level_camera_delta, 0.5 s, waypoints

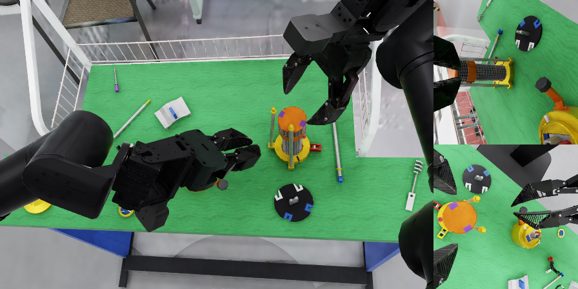R 34 690 359, -47 86 -22, -46 -2 89, 70. L -50 691 297, 56 69 45, -63 2 77, 12. Camera 874, -15 91 39, 99 16 0

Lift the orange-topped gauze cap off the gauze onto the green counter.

R505500501500497497499 L508500504500502503501
